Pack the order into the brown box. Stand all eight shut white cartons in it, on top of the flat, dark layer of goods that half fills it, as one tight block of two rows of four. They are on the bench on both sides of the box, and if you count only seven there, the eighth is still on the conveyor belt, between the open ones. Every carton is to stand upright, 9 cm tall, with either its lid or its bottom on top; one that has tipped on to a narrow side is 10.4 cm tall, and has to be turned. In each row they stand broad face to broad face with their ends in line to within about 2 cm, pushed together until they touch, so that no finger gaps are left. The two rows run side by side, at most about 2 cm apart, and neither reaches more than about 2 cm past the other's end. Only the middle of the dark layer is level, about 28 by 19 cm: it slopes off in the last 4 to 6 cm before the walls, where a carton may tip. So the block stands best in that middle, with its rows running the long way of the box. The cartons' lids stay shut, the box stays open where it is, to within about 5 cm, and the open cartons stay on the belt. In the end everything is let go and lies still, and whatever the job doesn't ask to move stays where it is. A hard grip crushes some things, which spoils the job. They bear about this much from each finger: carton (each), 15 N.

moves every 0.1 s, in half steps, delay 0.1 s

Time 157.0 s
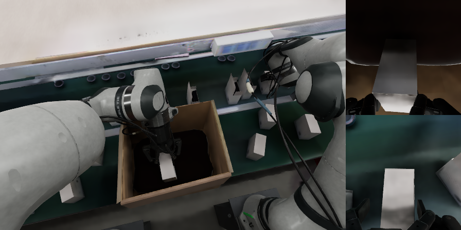C564 R635693406498591542600501502080e592565298 L493661276516575436597498523048e446541228

R511506523497502497469 L487530501505504505507
R510502512496502499469 L488524499505504505507
R507498506496502499472 L485520501505504505505
R508498502496502499483 L485518501507504506500
R506498501496504499492 L485518501507504506500
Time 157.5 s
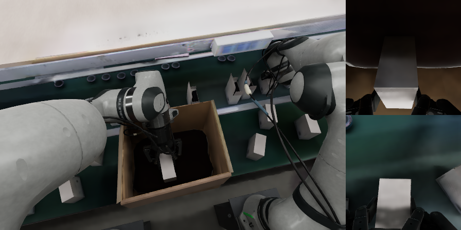C564 R636694410498591542600501503050e592568301 L493663276516575436597499523055e445542230

R504498499 L488516499505502503500
L492510498
L494504499
L494500499
L496498499
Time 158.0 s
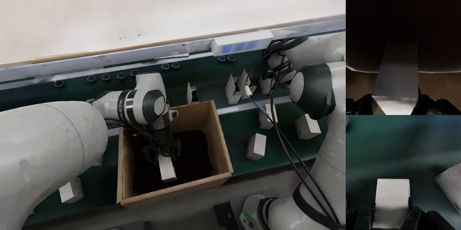C564 R636694410499591540600501501050e592568301 L492665276514576437598500522055e445542230

L496498499
L496498499
R500482473 L498464500
R502466443 L498430500
R500464414 L494420499504500501524
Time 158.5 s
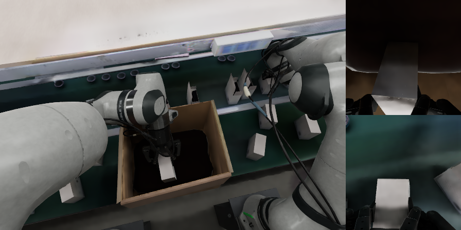C564 R637694409500592540600500500050e591567300 L491664276513577438598500521055e446541228

R497464391 L494418501504500501524
R493468382 L496426501506498499521
R492472398 L498442498503498497512
R490474408504496499500 L497452497501498494500
R489476420504496499500 L495462497499498494500
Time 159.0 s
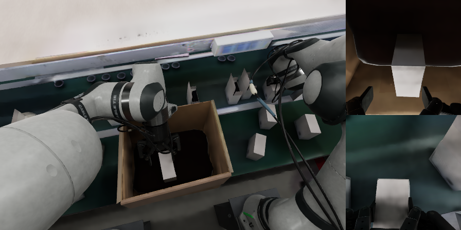C564 R638691394499592538600501499050e592560293 L489654278509582443598503521080e449539218

R490480426507496497500 L495468495498498491500
R490480434507496497500 L495472493498500491500
R492482443507496497500 L498476491496500491500
R494480452505496497500 L500478490495500493500
R495480458505496497500 L500480490495498493500
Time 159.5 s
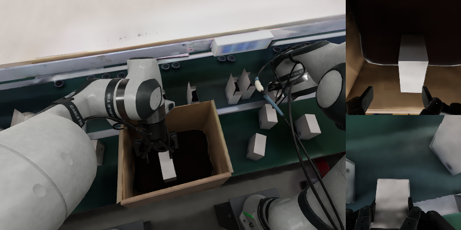C564 R637690386499592539600501500050e593555288 L487651279509583445598503521080e449538215

R496482460505496497500 L500480490495498493500
R496482460505496497500 L498480489495500493500
R496484462505498497500 L498480489495500493500
R497484467507498497500 L500482490495500493500
R496484472507498497500 L503486488495500493500
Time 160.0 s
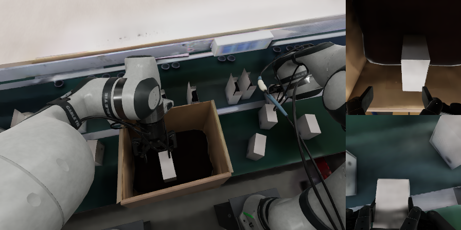C564 R637690382499592538600501500050e594554286 L485649279509584447598503521080e450538213

R496484479505496497500 L505488489493500492500
R498484481505496497500 L505488489493500492500
R498484483505496497500 L506488489493500492500
R498486483505496497500 L506490493493498492500
R500486484 L505492495497498495500
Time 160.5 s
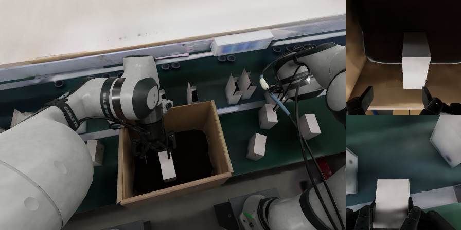C564 R637689381499592539600501500050e594553284 L485649278510583446598502521079e450538212

R499488487 L504494499
R499492494 L504496501
hold
hold
R502506502
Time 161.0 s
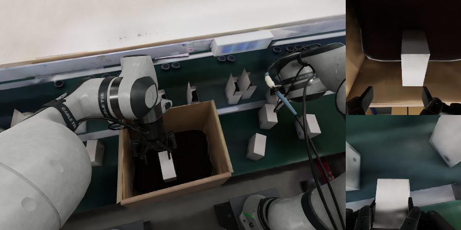C564 R636687379499591541600500502050e595551282 L486648277512583445598500522079e450538212

R502506502
R503506503
R503506503
R503506503
R503506503
R503506503
R503504505
R503502505
R503500507
R501498506
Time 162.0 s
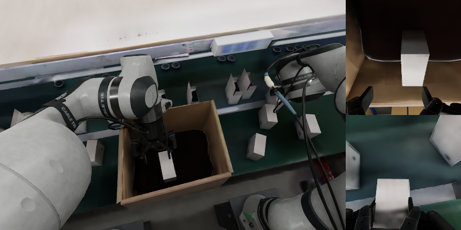C564 R636688378499591540600500502050e595551282 L486648278512583445598500522079e450538212

R501498506
R501498504
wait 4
R506478483 L487494503502500500500
R512454464 L474488507506502501500
R518430447 L463482510510502502500
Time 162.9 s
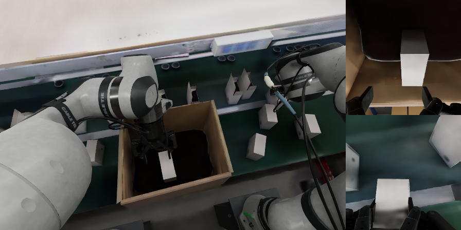C564 R638687379500591541600499502050e595550280 L486647278512583445598500522079e450538211

R508434446 L461482508510502502500
R497422448 L453482508510504502500
R493416456498500508500 L445484506511504505500
R495408458498500508500 L439486507513504505500
R490426461498500510500 L446490504511504505500
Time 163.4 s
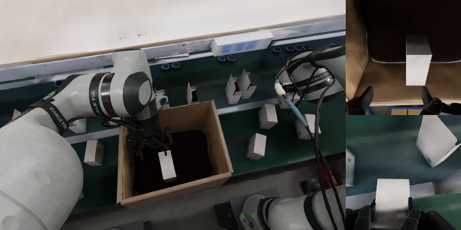C564 R645675375503591542600496501050e597545272 L482644280512585449598499522079e451538208

R465430455498500510500 L442494502511506505500
R443432451496500509500 L439496499511506505500
R424428446496500509500 L434496500513506507500
R429442450498500510500 L443500498511504506500
R422446444498500510500 L443500500513504505500
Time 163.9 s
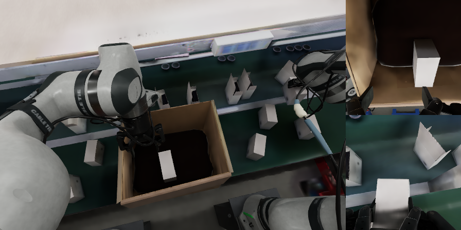C564 R643661373503591542600496501050e599540258 L475641282511588454598499521079e451538204

R417450441496500509500 L441502499513506505500
R405450438496500509500 L436502502515506505500
R418460445496500507500 L444504504513504505500
R421460442496500507500 L441506506515504505500
R420462437497500505500 L439508507517504506500
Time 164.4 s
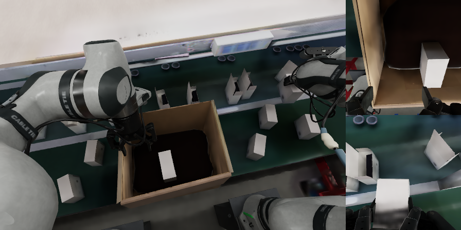C564 R629651368501591542600498502050e599538242 L468639283510590458598499520079e452538200

R414460434495500505500 L435510508517504506500
R427468441 L443510506515504505500
R427468439495500503500 L443512508517504506500
R426468437496498501500 L441512508517506508500
R418466435 L435512508519506508500
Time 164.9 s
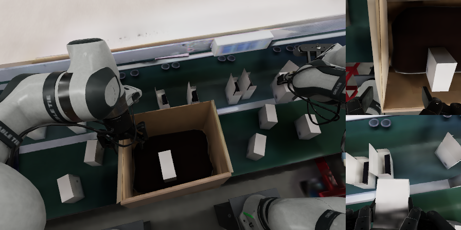C564 R617644364499590543600500504050e598538231 L462639285509592463598498520079e453538197

R433474440 L443512506515506507500
R434474438 L441512506515504505500
R432476438494500501500 L439512507517504506500
R424474436 L435512508517504506500
R439480442 L442512504515504505500
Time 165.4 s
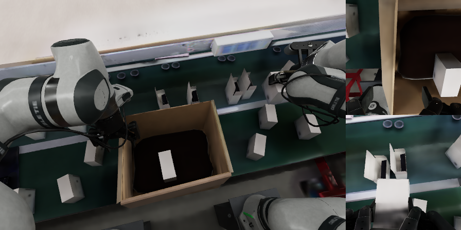C564 R602637358497591542600501506050e596539220 L454638286507595469598498518079e454539193

R437478441496500499500 L442514504515506507500
R433480440496498499500 L440514503517506508500
R422478438 L436516504517506508500
R435484443 L444514502515504505500
R433484442 L442514502515504505500
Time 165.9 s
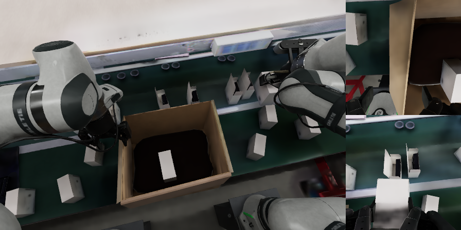C564 R590632353496590543600501508050e595541212 L448639288506596474598498517079e454539191

R429486439494500499500 L440516503515506507500
R420484437 L436516504517506508500
R434490445 L444516502515506507500
R434490445496500499500 L444518502515504507500
R433492442 L442520502515504507500
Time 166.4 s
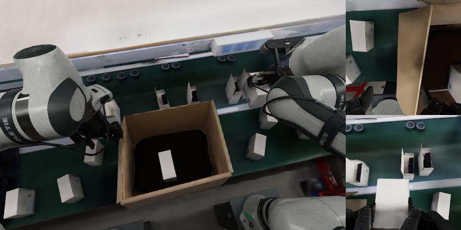C564 R576627348496591542599500510050e594544205 L441640289505598480599498516079e455540189

R422492438496500501500 L438522503515506507500
R436496445 L447520501513506507500
R435498443 L446522503515504507500
R433500442494502501500 L446526503515504507500
R424502438494500501500 L442528504517506508500
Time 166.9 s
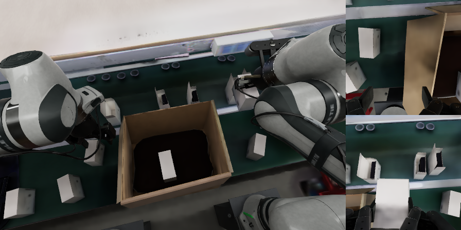C564 R563624342495590543599500512050e595546200 L434642291504599486599498516079e455540187

R438502445 L449524499513506507500
R436504447 L449526499513506507500
R434506447 L447528501515504507500
R425508442494502499500 L444532502515504507500
R439506450 L451528499513504507500
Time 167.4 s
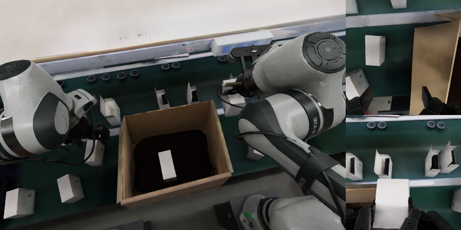C564 R548624336494590542599500515050e596547198 L428645292503600493599498515079e455540187

R439510450494502499500 L453530500511506506500
R437512449494502501500 L452532502510506508500
R428518445 L448534503510506508500
R441516452 L455532500507504506500
R440524454494502499500 L454536502505504505500
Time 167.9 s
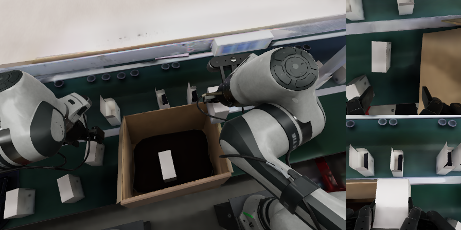C564 R535625329493590542599500517050e595547197 L422649293502600498599498514079e455540187

R438532456 L454540504503506505500
R428540454494500499500 L451544508503506505500
R441534462 L458540505503506505500
R438538464 L459540507501506504500
R436542465 L457542507501506504500
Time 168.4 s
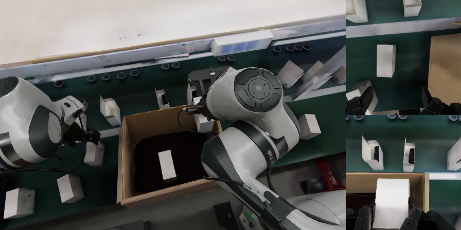C564 R522630321493591541598499519050e594547199 L416653294502600499599498513079e452539191

R429548462497502503500 L455544509501506504500
R441542469 L460540506501504504500
R443548469498500502500 L459540507501504504500
R443556469 L459542507501506504500
R442562467 L459544509503506505500
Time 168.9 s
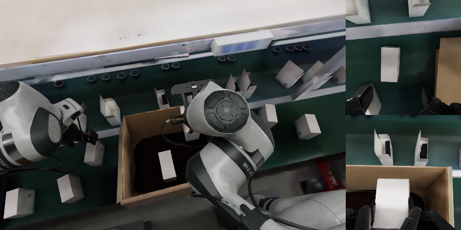C564 R510638315492591541598499521050e590545202 L412659296501600499599499512079e449538197

R453554473 L463538508501506504500
R469554485498502500500 L466536507501506504500
R482550496 L468532505501506504500
R489548502 L470530508502506502500
R495546503 L472526506502506502500
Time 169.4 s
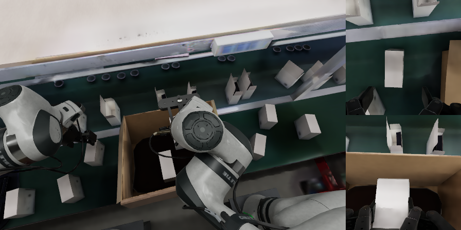C564 R501647310490591539597501522050e586543207 L408664297501600499599499511079e447537201

R500540502 L472524506502504502500
R502534500 L474520507501504504500
R504530501500502498500 L476518507503504505500
R506528501 L476516507503506505500
R508528502 L476516507501506504500
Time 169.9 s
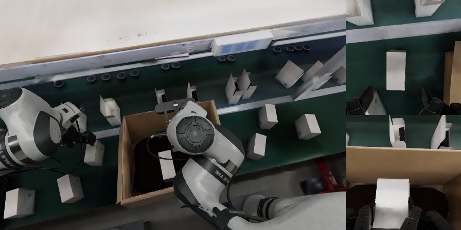C564 R499652310490592539597502523050e583542211 L407666297502600499599498511079e445537203

R510528502 L476516505501504504500
R512524503503504497500 L478514505
R514518503503504497500 L480512506
R514514503505504497500 L481510504501504504500
R516510503505504497500 L481508504501504504500
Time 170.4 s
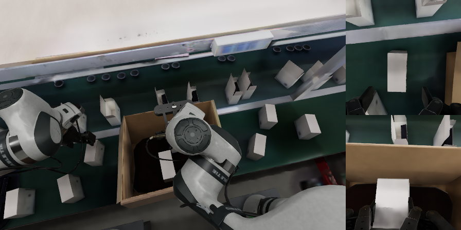C564 R498655310489592538597502523050e582541214 L406667297501600499599499510079e444537205

R516510501505504497500 L485508503
R518510502503504497500 L491506502
R516508503 L496504501
R512504503
R506500501
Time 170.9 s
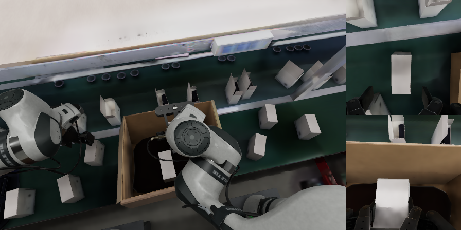C564 R499656310491592539598500522050e581541214 L404668298500600500600500509079e443537206

hold
hold
hold
hold
hold
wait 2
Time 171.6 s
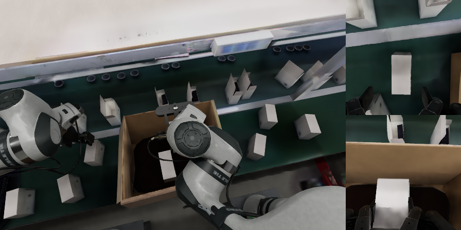C564 R500656310491591540598500522050e581541213 L404668298500600500600500509079e443537206

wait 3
R502508502 L500528498
R501516506 L502558498
R500524508 L502588498
R498522508 L503580495
R494526507 L505588495
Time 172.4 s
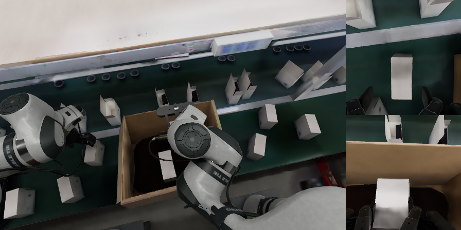C564 R501657311492591541598499521050e581541213 L404674298499600500600501508079e441537210

R492530508 L505590497
R490530506 L505584497
R490532506 L507580497
R491532504 L507570497
R489530502 L505554497
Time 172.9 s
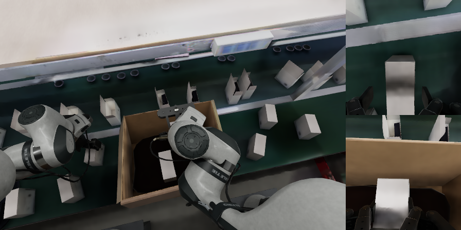C564 R501661312492591541598498521050e578541216 L404689298500600500600500507079e434539221

R490528500 L505540497
R490520500497500503507 L502524498500496500469
R490514500497500503507 L502512498500496500469
R490508500497500503506 L502506498502496500472
R492506500 L502504500502496500481
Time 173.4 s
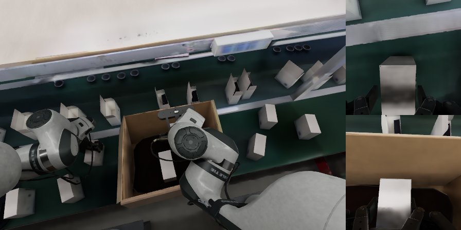C564 R501665312492591541598499521057e576541219 L404694298500600500600500507058e431541226

R492506500 L502504498500496500490
R492506500 L503504497
R492506500 L503504497
R494504501 L503504497
R496502501 L503504497
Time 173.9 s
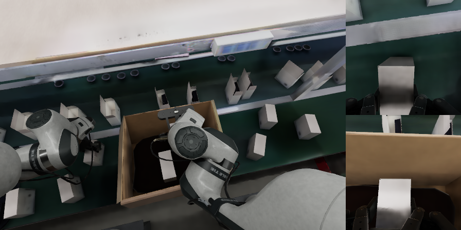C564 R501665312491591540598500521057e576540220 L404694298500600500600500508048e431541226

R496500501 L503504497
R496496501 L503504497
R496496501 L503504497
R498462502 L503470497
R498430500 L503436497
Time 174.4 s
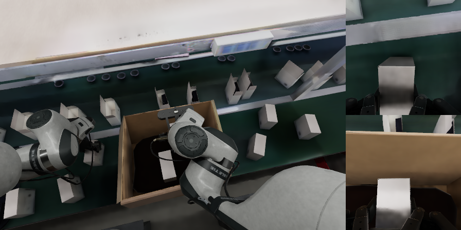C564 R500665312491591540598501521057e577540219 L404694298500600500600500509048e432540224

R523406499495504497524 L515392499
R546390494489508494524 L527352500
R557408490489508494521 L534354501
R556432486489506495511 L536374502
R549460480490504498500 L537406498
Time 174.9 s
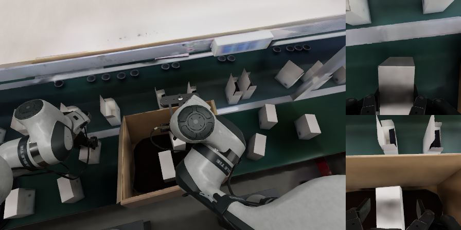C564 R505650315494593537599500515081e583541213 L405678299498600499599502510048e439538214

R542476478490502498500 L533432497
R533484479490500498500 L531448497
R529490478490498498500 L529456498
R528490477492498500500 L527460500
R526490477492498500500 L527458500
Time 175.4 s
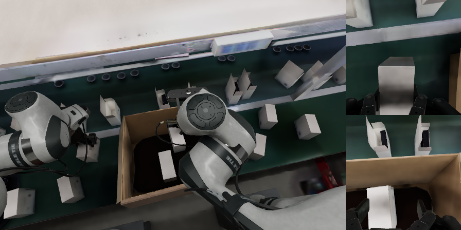C564 R510647315496594535599500512081e586542210 L408671298498600500600502509048e444537206

R526490477492498500500 L528458502
R526490475492498498500 L528456502
R522494476492498498500 L526460504
R516496475494496501500 L524466503
R513496476494496501500 L522470503
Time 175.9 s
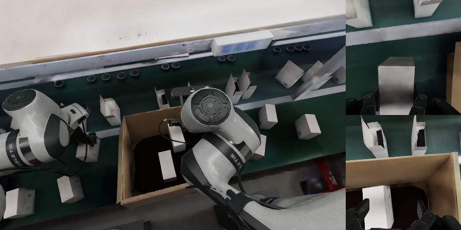C564 R512646316497594534599499510081e587542209 L409668298497600500600503509048e445537204

R511498476494496501500 L521474505
R511498476494496501500 L521474505
R512498474494494501500 L521474505
R511498480496496499500 L518478504
R507498485 L510484502
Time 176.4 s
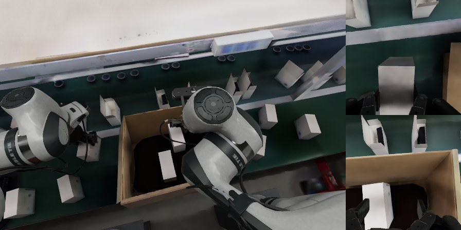C564 R513646313496595532599500511081e588543207 L411666299499600499600501510048e446537203

R504498493 L504492499
hold
hold
L498504500
R500502502 L498504500
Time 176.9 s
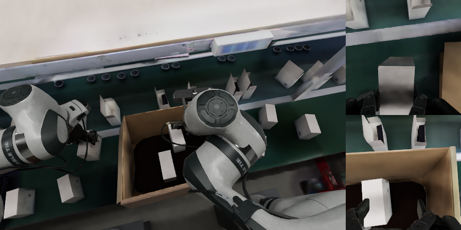C564 R514645312497595532599500512081e590543206 L412664299500600500600500508048e447537202

L498504500
L498504500
L498504500
L498504500
L498504500
R498502502 L498504500
L498504500
L498504500
hold
R497500503
R497498503
R497498503
R497498503
R521490505498504502500 L512472503
R546484506494508501500 L526446504502498500500
